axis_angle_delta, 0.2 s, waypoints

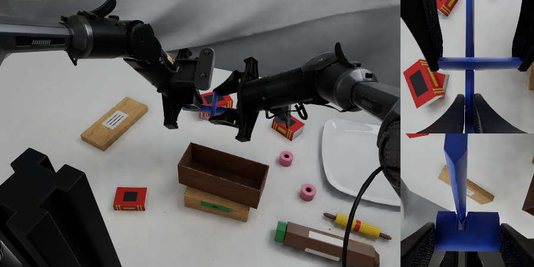R 397 45 170, 13 80 -59, -90 -16 -41, 56. L 401 94 158, 42 -35 -84, -91 -15 -39, 8. Camera -100 -86 616, 66 23 -72, 32 -95 0

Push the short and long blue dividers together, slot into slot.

right position: 0.2 0.0 -0.5; rotation: 0.81 -0.49 -0.32 1.1; gripper: 4.6
left rotation: 0.26 -0.85 0.45 0.1; gripper: 0.0
